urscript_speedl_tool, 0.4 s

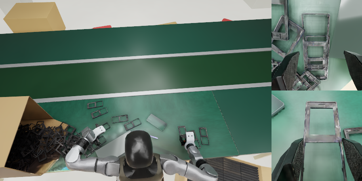R 320 1060 348, -5 59 80, 100 0 6, 51. L -269 1043 314, 10 99 3, 64 -4 -77, 62. Camera 1117, -1 82 57, 100 1 0

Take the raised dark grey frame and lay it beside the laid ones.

speedl(in_tool([-0.001, -0.001, 0.000, 0.00, 0.00, -0.01]), a=5) # right
rq_move(132) # right
speedl(in_tool([0.000, -0.001, -0.001, 0.00, 0.00, 0.00]), a=5) # left
rq_move(60) # left
